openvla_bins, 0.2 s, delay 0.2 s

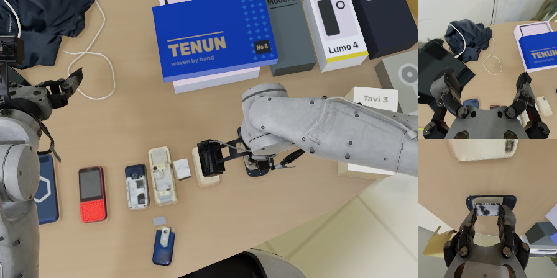R 100 26 894, 1 24 97, -20 -95 24, 49. L -294 -118 739, -3 -67 74, 100 -3 1, 120. Camera 910, 0 -24 -97

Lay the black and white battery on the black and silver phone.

128 128 129 128 128 128 132 128 128 128 128 128 128 255
